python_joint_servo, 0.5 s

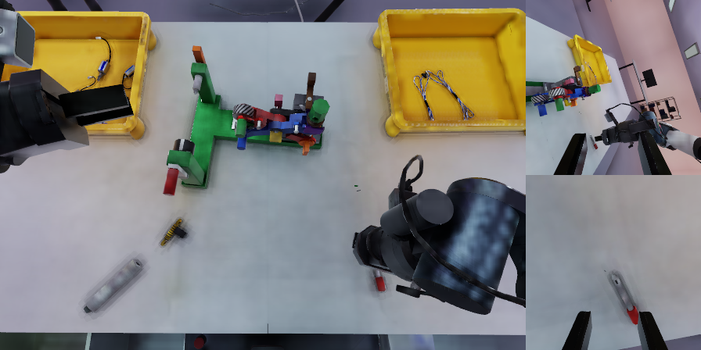R joints -18 -50 39 -131 -33 93 -15, 155 -208 58, -5 -1 -100, -26 -96 3, 41. L joints 3 71 3 -123 143 37 112, 309 158 323, 37 -90 -22, -31 -34 89, 45. Camera 143 3 602, 29 0 -96, 1 -100 0
right.servo_j([-0.308, -0.876, 0.678, -2.285, -0.577, 1.616, -0.263])
right.gripper.move(0.041)
left.servo_j([0.045, 1.234, 0.053, -2.151, 2.489, 0.648, 1.959])
left.gripper.move(0.045)

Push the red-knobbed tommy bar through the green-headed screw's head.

right.servo_j([-0.160, -0.882, 0.659, -2.352, -0.480, 1.597, -0.567])
